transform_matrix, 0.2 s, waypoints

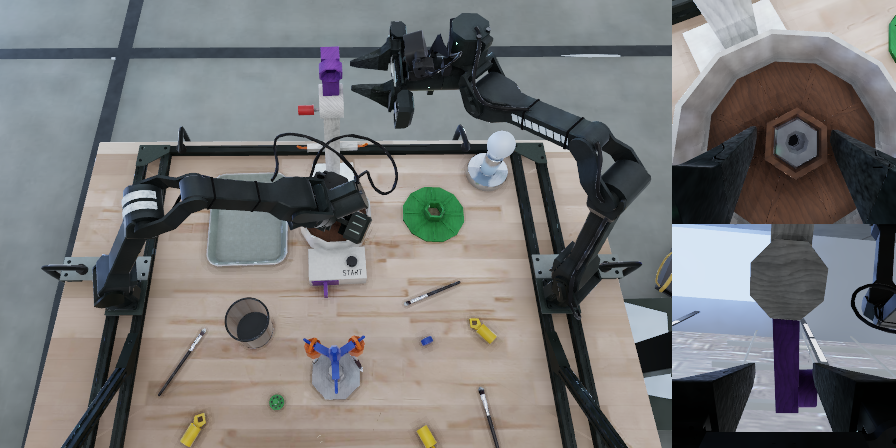R 292 -28 369, -3 100 0, -100 -3 -8, 48. L 179 16 57, 44 -23 -87, -46 -89 0, 58. Camera -294 4 1020, 42 1 -91, 0 -100 -1
right matrix: 0.076 -0.997 -0.027 0.292 0.005 -0.027 1.000 -0.028 -0.997 -0.076 0.003 0.369; gripper: 0.048
left matrix: 0.766 -0.464 0.445 0.179 -0.402 -0.886 -0.232 0.016 0.502 -0.001 -0.865 0.057; gripper: 0.058

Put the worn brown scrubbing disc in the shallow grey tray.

right matrix: 0.077 -0.997 -0.027 0.292 0.005 -0.027 1.000 -0.028 -0.997 -0.078 0.003 0.368
left matrix: 0.768 -0.462 0.443 0.179 -0.401 -0.887 -0.230 0.016 0.499 -0.001 -0.867 0.054
